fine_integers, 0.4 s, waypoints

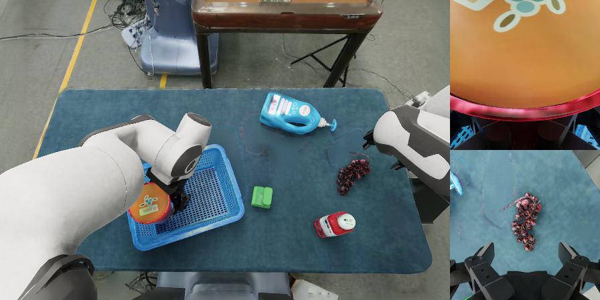R 532 -467 185, 0 0 -100, -65 -76 0, 85. L 380 186 79, -55 39 -74, 59 81 -1, 78. Camera 253 -31 859, 38 3 -92, 5 -100 -2
53157,-46722,18457,29419,-10947,-13,8498,38001,18633,7928,-7537,-23039,-2790,7795

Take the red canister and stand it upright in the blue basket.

53157,-46722,18457,29431,-10998,-55,8500,38707,18271,4179,-7873,-23339,-2802,3826
